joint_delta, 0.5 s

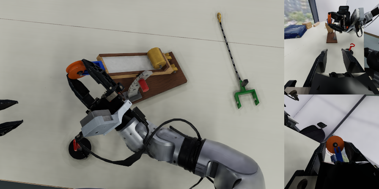R joints -51 -20 74 6 -4 -6 -40, 284 122 161, 56 73 38, 38 -64 67, 44. L joints -42 95 -106 14 -112 -65 -78, 203 241 117, 47 -85 -23, -87 -49 1, 36. Camera 59 -22 681, 35 4 -94, 12 -99 0

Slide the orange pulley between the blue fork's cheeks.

R496484499492506501518490 L500500500500500500500501
